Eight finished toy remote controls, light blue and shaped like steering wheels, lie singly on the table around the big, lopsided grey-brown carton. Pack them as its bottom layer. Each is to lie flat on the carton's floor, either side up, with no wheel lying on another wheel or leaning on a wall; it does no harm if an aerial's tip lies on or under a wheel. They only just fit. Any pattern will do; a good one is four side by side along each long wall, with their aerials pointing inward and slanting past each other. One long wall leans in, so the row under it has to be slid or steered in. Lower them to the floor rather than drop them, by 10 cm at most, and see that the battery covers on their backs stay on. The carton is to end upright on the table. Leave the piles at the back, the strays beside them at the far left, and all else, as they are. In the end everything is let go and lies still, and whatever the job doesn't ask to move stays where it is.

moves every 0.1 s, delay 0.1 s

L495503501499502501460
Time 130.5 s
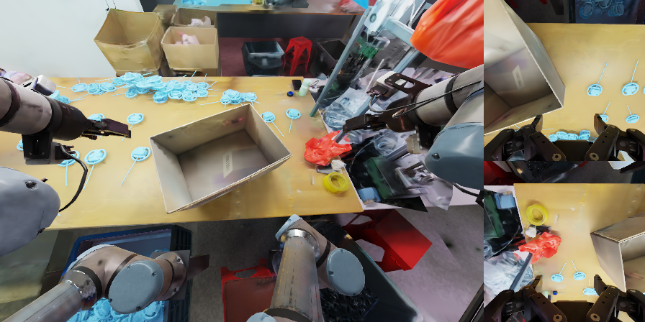C559 R592583332499587550400502495087 L409585323497588548400500494088

L491505502499504503460
L477514505497510507460
L465521508495516510490
L446533511492525515460
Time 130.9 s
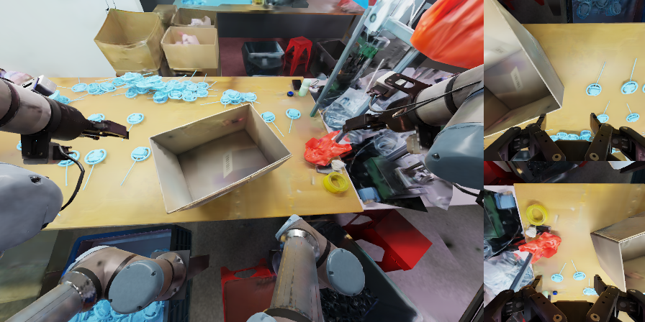C559 R592583332499587550400502495087 L407587323497588547400498498069

L430542514489532519463
L416550517486538522476
L407555518485543524476
L401558519483546523483
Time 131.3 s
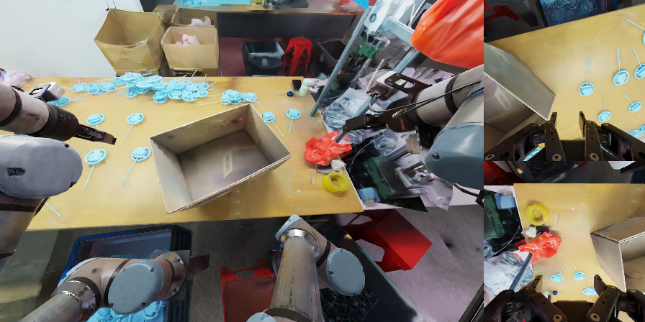C559 R592583332499587550400502495087 L392596327494591540404484522034

L399559520483548523495
L397559520482549521500
L396560520481550520500
L396560520480550519500
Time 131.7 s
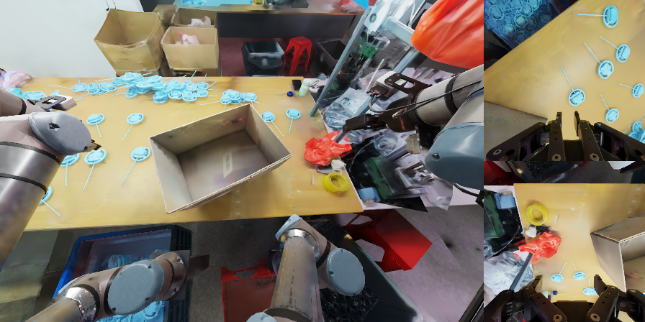C559 R592583332499587550400502495087 L368610331490595530425473560024

L396561520480550518500
L396561520479551516500
L396561520479551515500
L396561520478551513500
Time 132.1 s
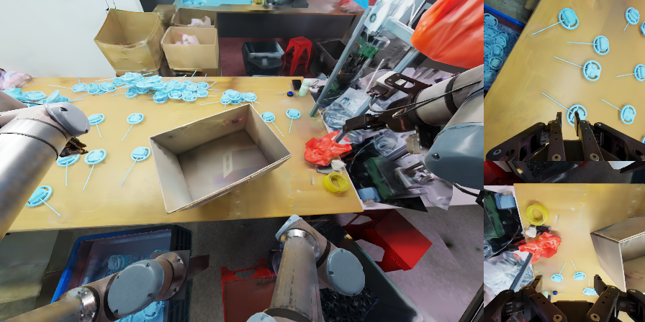C559 R592583332499587550400502495087 L341626337485597517466478591024

L396562520477551512500
L396562520477551510500
L396562520476551509500
L397562519476551507500
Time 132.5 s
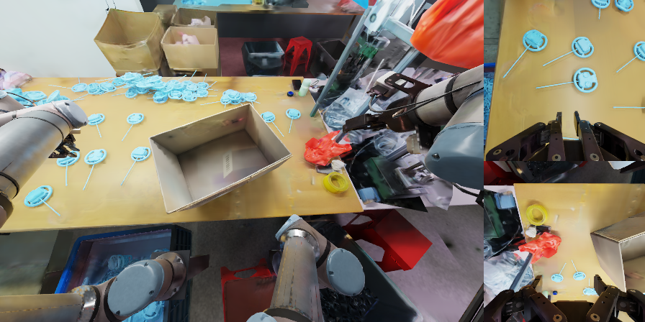C559 R592583332499587550400502495087 L319639341481598507503493600024

L397563519475550506500
L399563519475549504500
L401563519474548503500
L408560517476545502500
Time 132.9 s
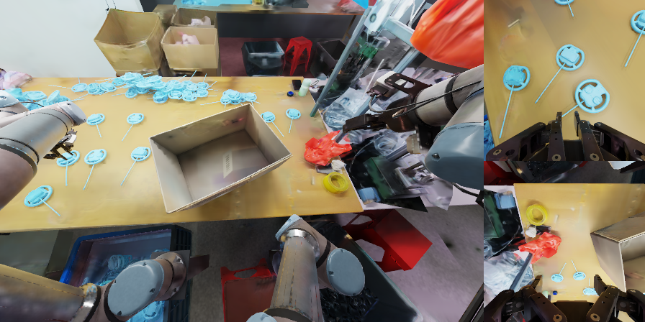C559 R592583332499587550400502495087 L295653346476597496543514589024

L416556516477541501500
L429549513481534500500
L440542511483529499500
L454532508487522499500
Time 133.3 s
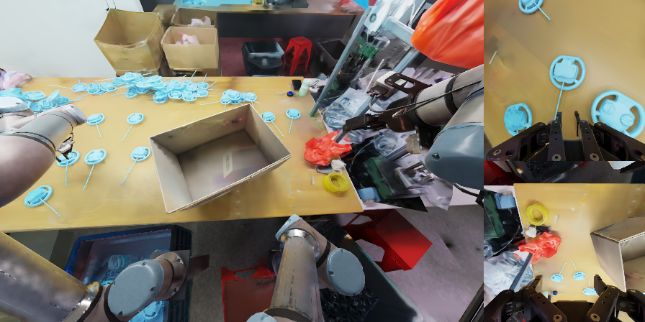C559 R592583332499587550400502495087 L275667350472595487570529565024

L466525505490516499500
L478516503494510499500
L486510501496506500500
L492505500498503500500
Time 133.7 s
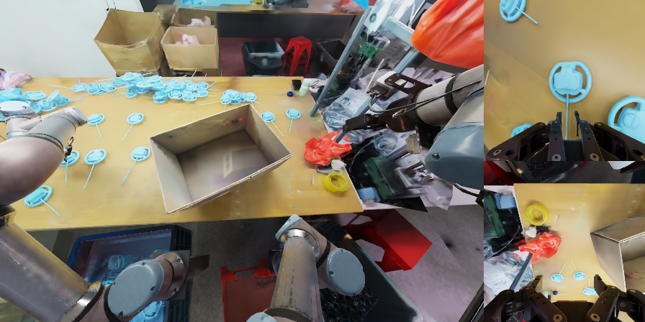C559 R592583332499587550400502495087 L266673352471594483579534551024

L496503500
L498501500
hold
hold
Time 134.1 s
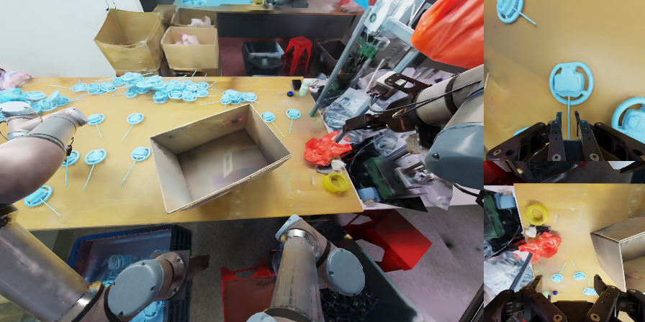C559 R592583332499587550400502495087 L264674352471594482580534548024

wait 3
L500504497
L501508495
L500516493
L499523491
L497527491
L495530491
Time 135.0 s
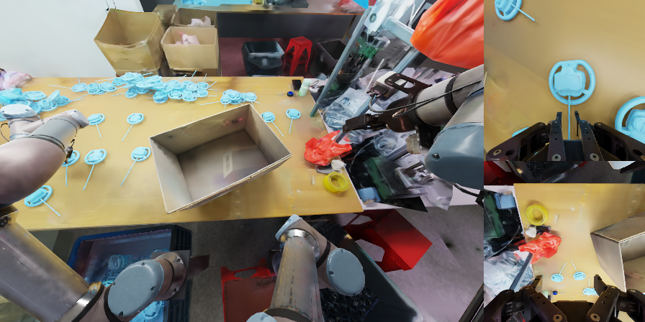C559 R592583332499587550400502495087 L264677350471594482580534549023

L495527493
L495524494
L497517496
L498512497
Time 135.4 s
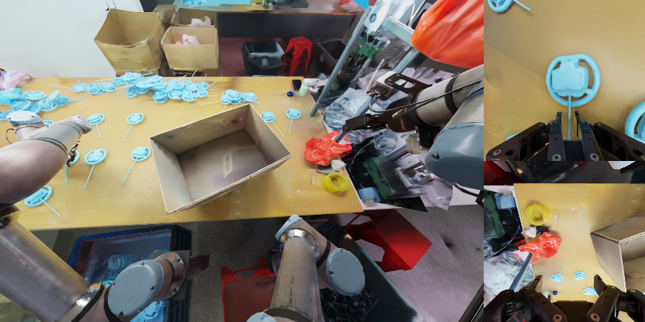C559 R592583332499587550400502495087 L262684349470594482580535549023

L499508498
L500505499
L500503499
L501502500
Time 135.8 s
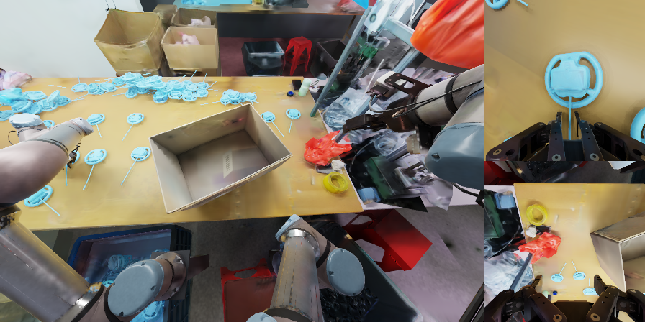C559 R592583332499587550400502495087 L262685348470594482580535549023

hold
hold
hold
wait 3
R499503504500503501460 L500500500500499500476
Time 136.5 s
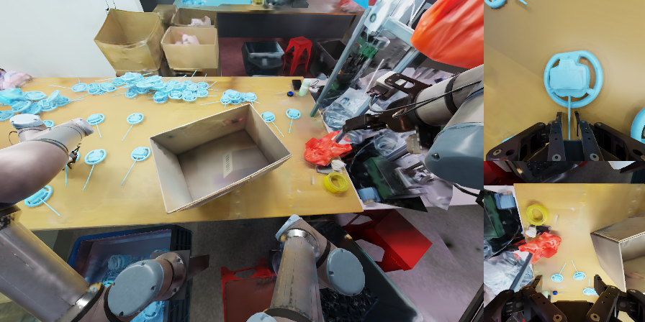C559 R592583332499587550400502495087 L262686348471594482580534549023

R498507507499505502460 L500500500500499500476
R495517519499513506460 L500500500500499500476
R493526529498520509490
R489539544497530514460 L499493501500500500488
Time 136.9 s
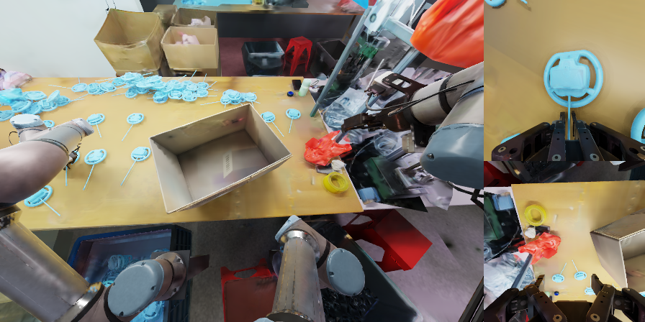C559 R591585334500587549400499501064 L262686348471594482580534549005

R486550556497539518460 L498486501500501500495
R482560567497546521474 L500471500500500500495
R480567575497552523476 L502457500501500500495
R478572580497556524479 L515436501502496500495
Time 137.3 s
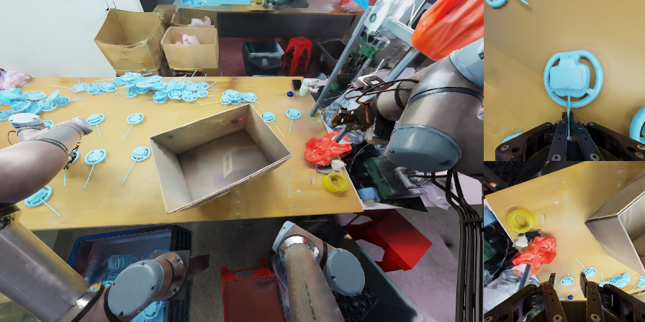C559 R588595346502588547405487529039 L262684348471594481580534549005

R476575583497559524490 L527422501504492500495
R476578585498561524500 L548415502506486500495
R475579586499562523500 L565413502507481500495
R475578587500563522500 L582420502508476500496
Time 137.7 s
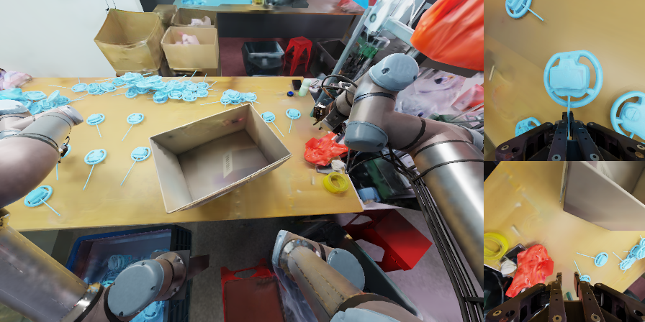C559 R582615368506591542439470573023 L270665349473595482576532556005

R475578587500563521500 L593426502509473500496
R475578587501563521500 L602433502509470500496
R475578587502563520500 L607438501510469500496
R475579587503564519500 L610442501510468499496
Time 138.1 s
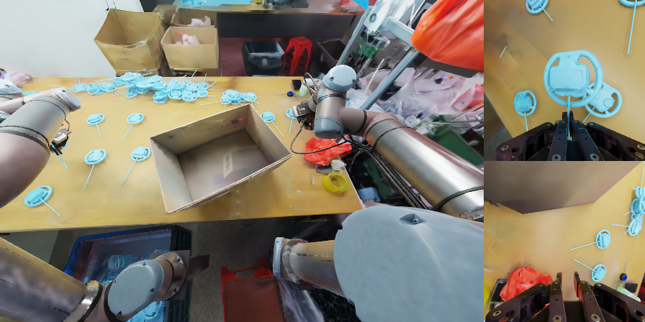C559 R577633389510592537490464593023 L292647350476596484561528574005

R474580586504564518500 L612446501510467499496
R474579584505563516500 L613448501509467499496
R473577581506562515500 L614451501509467499496
R474571574507556513500 L615452501508466499496
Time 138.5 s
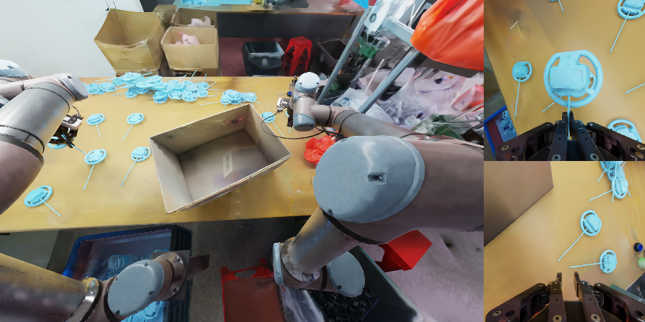C559 R571650407515593533537464585023 L316636351481597485541522588005

R475566567507552511500 L615453501508466499496
R478556556507543508500 L616454501508466498496
R480548547506537507500 L616455501507466498496
R485536535505528505500 L616456501507466498496
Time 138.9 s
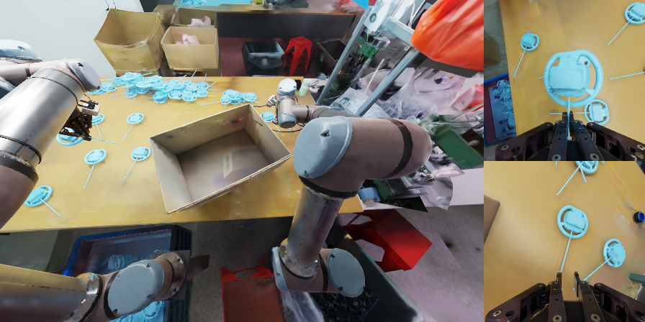C559 R565666423520593530573465559023 L343625352485598487515515598005

R488527526504521503500 L617457500506467498496
R493517516503513502500 L617459500506467498496
R496511510502508501500 L617460499506468498496
R498506505501504500500 L618463499505468497496
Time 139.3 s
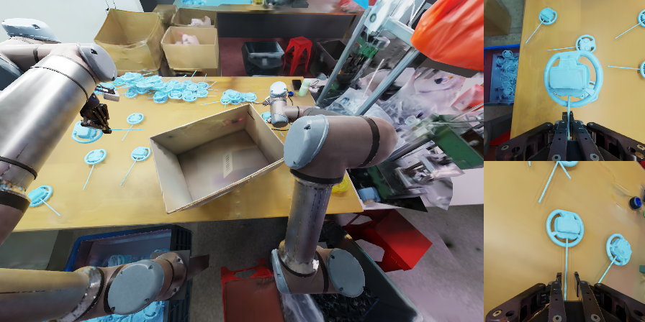C559 R562673430523593530584466542023 L371614353490599489487510599005

R499503503 L619464498505469497496
R499501502 L620468498505469496496
L620470498505470496496
L621477497506470495496
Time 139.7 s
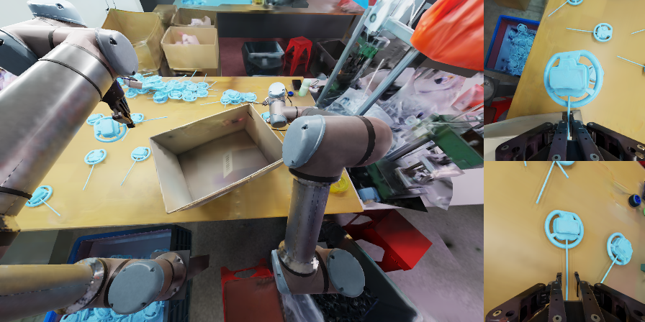C559 R562674431523593530585466540023 L400606353495600491462506592005

L622483497506470495496
L622495496507471494496
L622505496507472493496
L621517495508473491496
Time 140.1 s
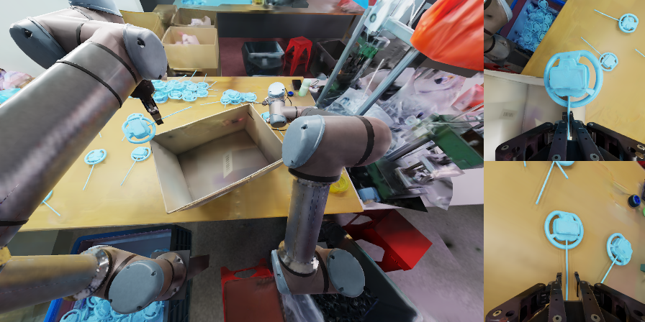C559 R562674431524593530585466540023 L429602354500600496440504580005

L619526495508474490496
L617536496509475488496
L615544496508475487496
L612551499507474485496
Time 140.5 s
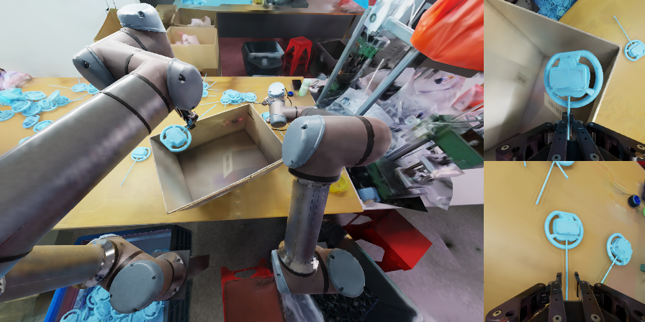C559 R562674431524592530585465540023 L461609353509599505423504563005

L609557501506474484496
L604564507504472482496
L600570512501471481496
L592577520497469478496
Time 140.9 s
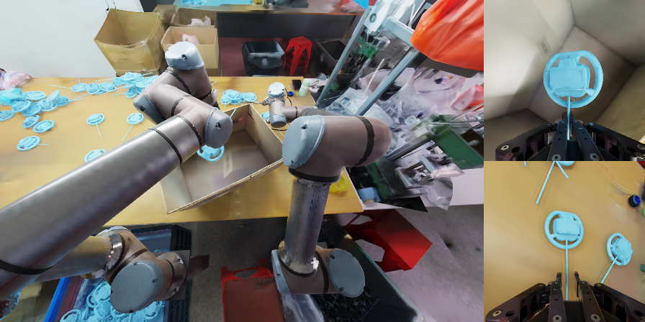C559 R562674431524593530585466540023 L484621354519597512413511548005

L585582526494467476496
L575587532489467474496
L567590537486468473496
L556587537484471475496
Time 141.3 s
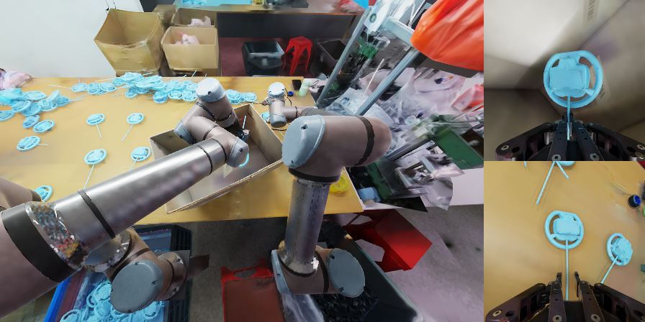C559 R562674431524593530585466540023 L508642362536592516407533519005

L547583537483475476496
L537572532485479480496
L530561528487483482496
L522547522490488486496
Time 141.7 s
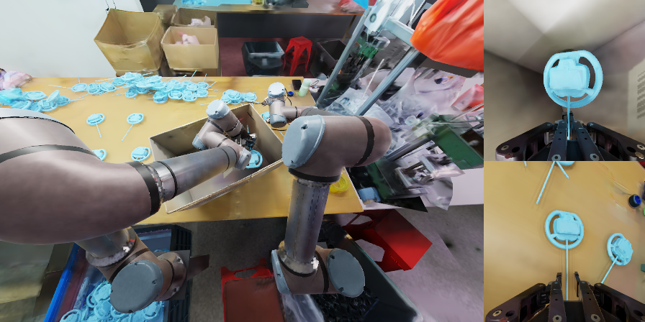C559 R562674431524593530585466540023 L518660369548587513413549497005

L516535516493491490496
L510523510495494493496
L506513506497497496496
L503506504499498498496
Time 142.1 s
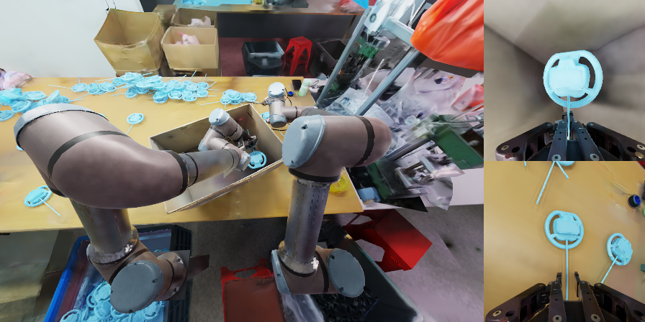C559 R562674431524593530585466540023 L522669374555583511419556486005

L501503502
hold
hold
hold
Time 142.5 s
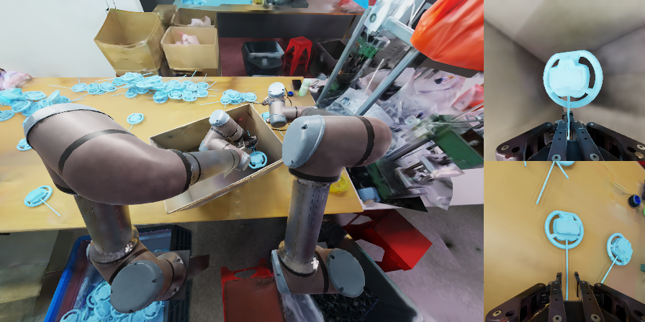C559 R562674431524593530585466540023 L523671374556582512420557484005

hold
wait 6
R501504502 L501502503500500499496
R502508504 L501505505
R503516507500501501500 L503512509501500498496
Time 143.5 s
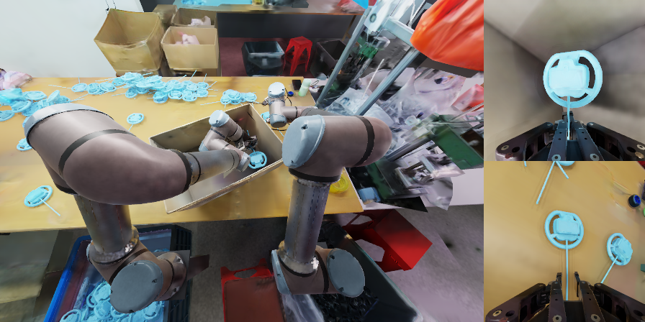C559 R562674431524593530585466540023 L523671374556582512420557484004

R505524510 L505518511501501497496
R506528511 L506522511501501497496
R506530511 L507525510
R506527510 L507523508
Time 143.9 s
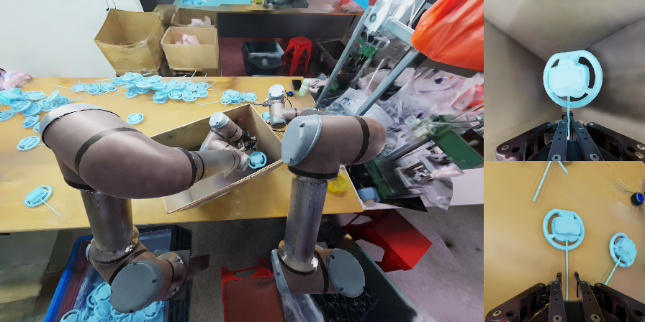C559 R563679433523593530586466539023 L524675377558581512421559485004

R505524508 L506521506
R504518506 L505515505
R503513504 L504511503
R502508503 L503506502
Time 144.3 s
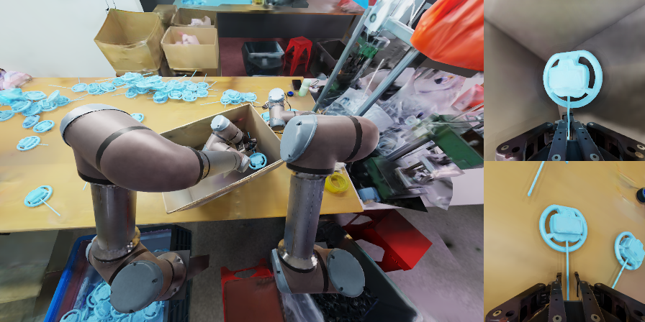C559 R564684435523593530586466539023 L525680378558580512421560485004

R501505502 L502503501
R500503501 L502502501
R500503501
R500502501
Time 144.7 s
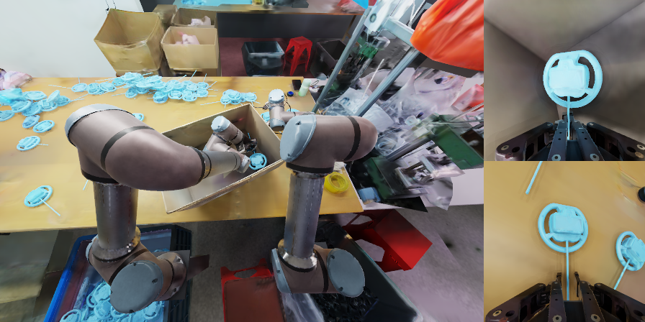C559 R564685435523593530586466539023 L525681378559580512421560485004

hold
hold
hold
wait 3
R500500499500500500477 L499499500500500500516
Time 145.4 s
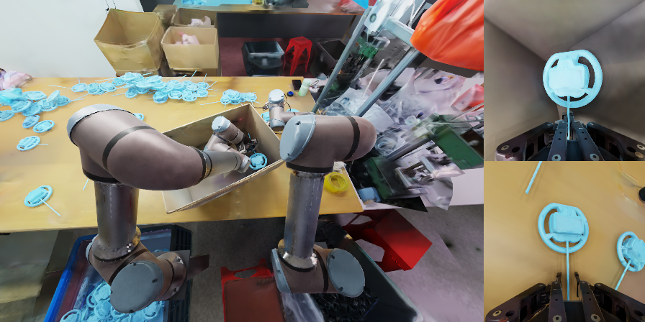C559 R564686436523593529586466539023 L525681378559580512421560485004

R500500499500500500476 L499499500500500500516
R500500499500500500477 L496494498501500500516
L493490496501500500516
R500494500500500500484 L486479489500499500508
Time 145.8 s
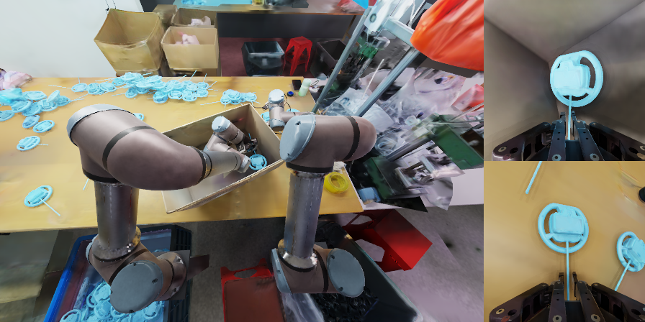C559 R564686436523593530586466539010 L525681378559580512421560486016

R500487500 L480471483499498500500
R500473499 L471456472493493500500
R499459498 L464445462487487500500
R496438492501501500497 L454434453479478500500
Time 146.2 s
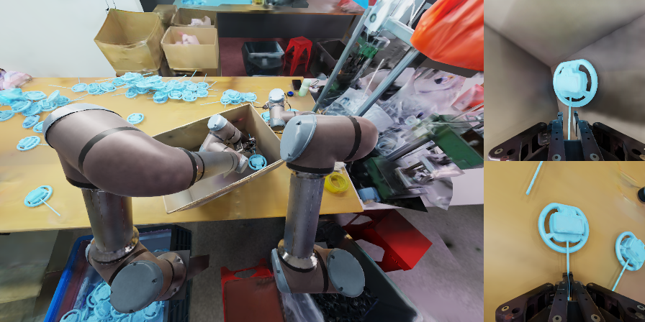C559 R564684435523593529586466539003 L521674375559580512422560483020

R493421484502502500497 L446427446472470501500
R488409472504503500497 L437425444468463501500
R484401461505503501497 L430425444466458502500
R480401450506504501497 L422427448467456503500
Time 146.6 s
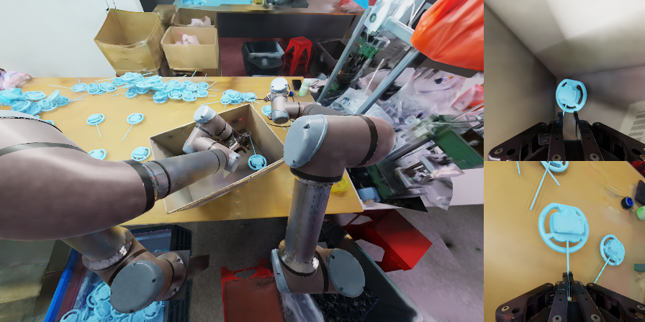C559 R563667432523592530586466538003 L509657363556582508428553455020

R477401442507504501497 L416428452469455504500
R474404435507504501497 L411431459473456505500
R472407431507504501497 L406433465476457505500
R470411426507503500497 L402435471479459506500
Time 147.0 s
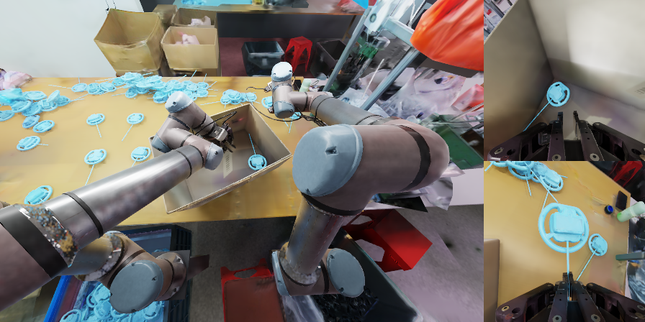C559 R557640417523591535588465532003 L488638350551586506454532417020

R468415423507502500497 L400436476481460506500
R465420419507500499497 L398437482484462506500
R463424416506499498497 L396438485485463506500
R458432412504496495497 L394441488487463506500
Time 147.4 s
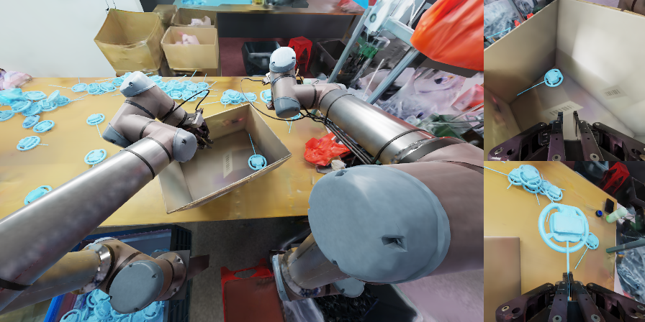C559 R551622401524589540588463529003 L467625346545589507479518404020

R455439408503493493497 L392443490487464506500
R449454405500488489497 L389449492488463506500
R445466403498485486497 L387454493489462505500
R443486407495482483497 L386468496490461505500
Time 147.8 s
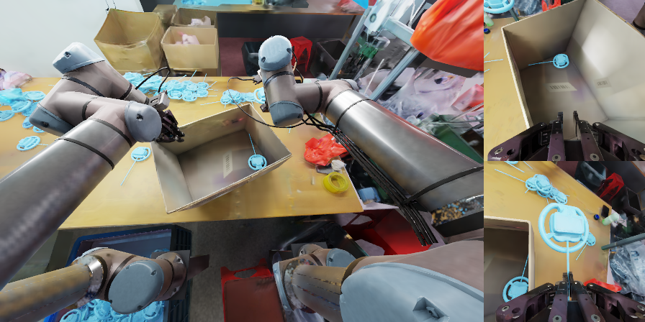C559 R538606377527586543583457534003 L438610343537592510512506401020

R443501413493481481497 L386481497491461505500
R448521428492484482497 L389504500492460505500
R452536442491487482497 L392525503492460505500
R458557464492493485497 L399547507493460504500
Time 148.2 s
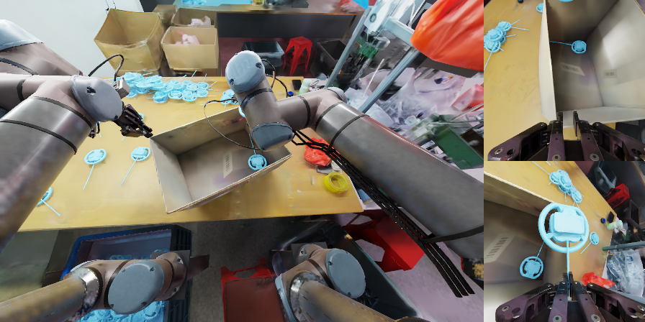C559 R526607359532584543572448547003 L414606343530594514540500408020

R462575482492499487497 L405564509494460504500
R467590500495506490497 L412578511495461504500
R471600513498512493497 L417587511496462503500
R475605525502517496497 L421592512497462503500
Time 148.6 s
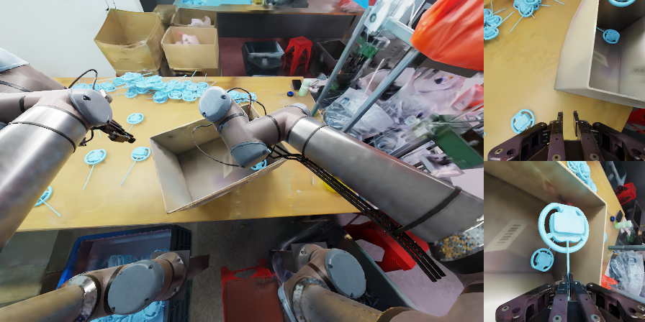C559 R517623353541583539565444552003 L391619345522596517568498426020

R478608532505520498497 L425596512498463502500
R481602536507522500497 L428598513499464502500
R483595538509522501497 L430599513500464502500
R485580536509519501497 L435594512500467501500
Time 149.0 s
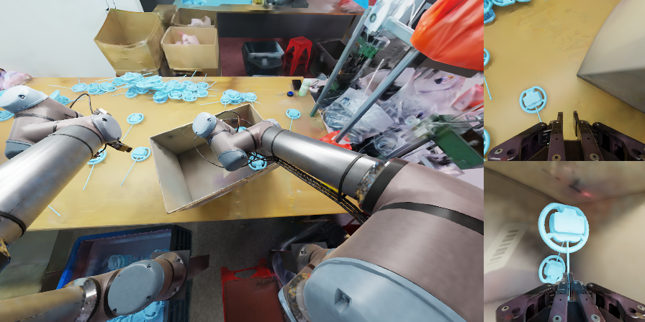C559 R512648360548581534570441540003 L373642349514597521587498450020

R487568532509517501497 L440588511501469501500
R490551526507513501497 L449576509501473501500
R492538520506510501497 L456566507501477500500
R494524513504506501497 L466551505501483500500
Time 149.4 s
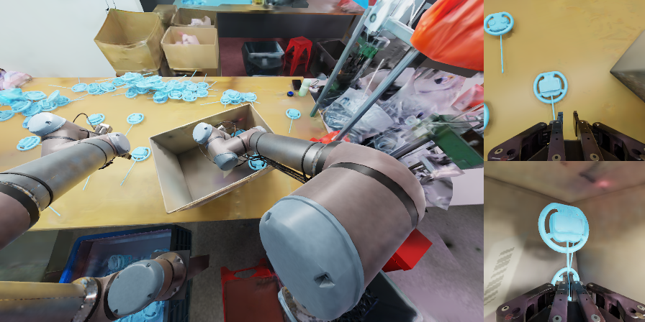C559 R508665368552579532576440525003 L359662352507597524597500474020

R496514508503504500497 L475539503501487500500
R498507505 L483525502500492500500
R498503503 L490516501500495500500
R499502502 L494509500
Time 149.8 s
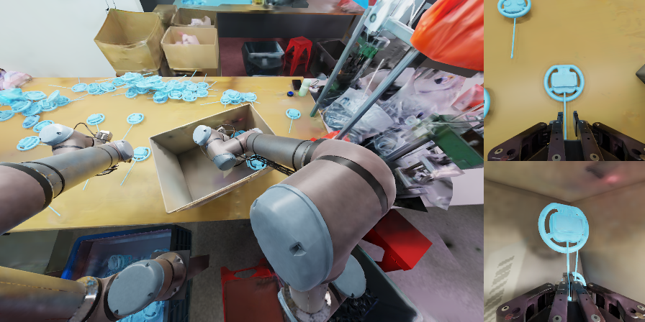C559 R508670370553578532577439520003 L352672353504597526599500486020

R499501501 L497505500
L498502499
hold
hold
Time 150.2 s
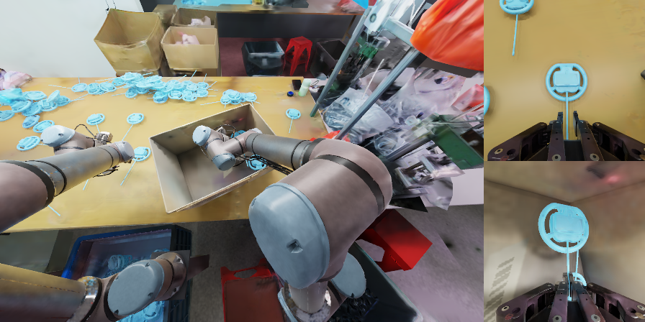C559 R507670370554578532577439519003 L351674353504597526599500488020

hold
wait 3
R499502505499499501497 L501505502500500500516
R498505509499499502497 L501508504500500500516
R499513517498499503497 L501516507500500500516
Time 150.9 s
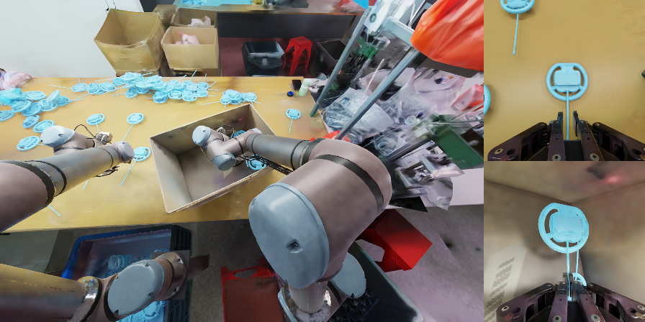C559 R507670371554578532577439519003 L351674353503597526599500488020

R501520523498499504497 L502523509500501500516
R505526525498499503497 L502527510500501500506
R508529525 L502529510
R510527522 L502526509
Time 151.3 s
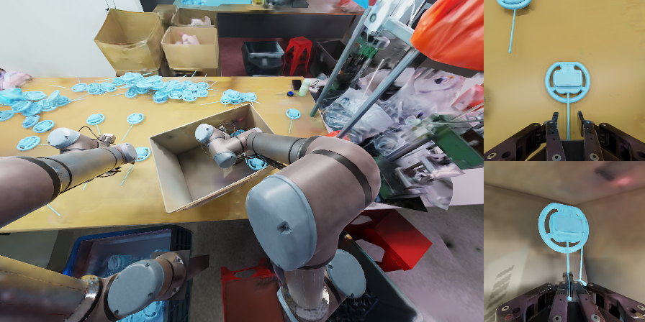C559 R507674375551580531578441521003 L351679354504597526599500488036

R510524518 L501523507
R508518513 L501517505
R506512508 L501511504
R504508505 L501507503
